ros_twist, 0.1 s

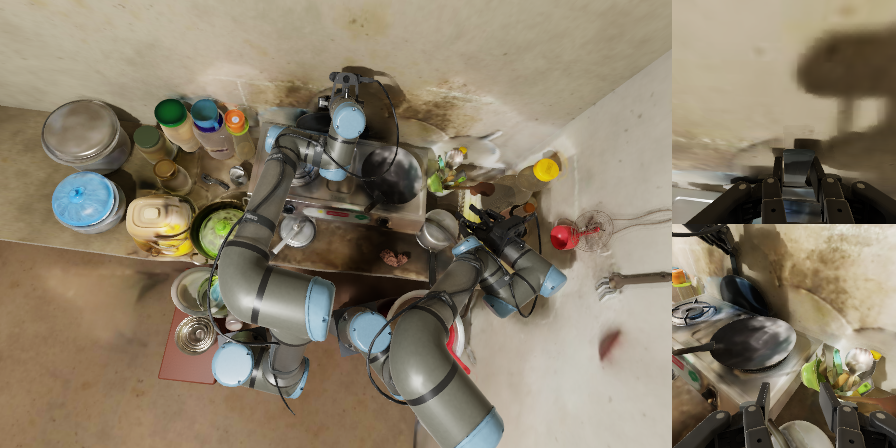R 288 -561 299, 85 24 -47, 28 -96 0, 50. L 706 -239 351, 71 -16 -68, -22 -98 0, 30. Camera 84 -5 1222, 25 -15 -96, -21 -97 10

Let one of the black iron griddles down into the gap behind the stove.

right_twist: {linear: {x: 0.000, y: 0.000, z: 0.000}, angular: {x: 0.00, y: 0.00, z: 0.00}}
right_gripper: {position: 0.050}
left_twist: {linear: {x: 0.000, y: 0.000, z: 0.000}, angular: {x: 0.00, y: 0.00, z: 0.00}}
left_gripper: {position: 0.005}
